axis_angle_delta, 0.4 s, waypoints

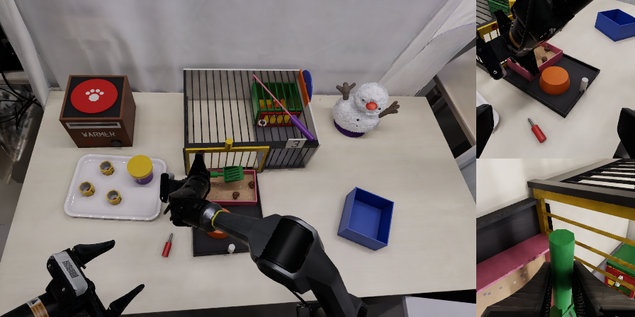R 380 6 83, 68 -19 -70, 71 -4 70, 16. L 109 158 231, 56 -70 -44, -78 -63 1, 99. Camera 3 3 867, 48 -11 -87, -3 -99 10

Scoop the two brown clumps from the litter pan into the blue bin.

right position: 0.0 -0.2 -0.5; rotation: -0.65 0.29 -0.71 1.2; gripper: 0.0
left position: 0.0 0.0 -0.1; rotation: 0.46 0.01 0.89 0.3; gripper: 10.0
